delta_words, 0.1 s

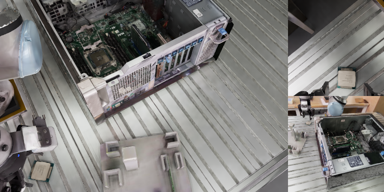R -252 554 97, 0 100 0, 14 0 99, 66. Camera 614, 0 89 45, 100 0 0

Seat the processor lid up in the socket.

R left 3 down 32 away 5 tipaway 0 open 1
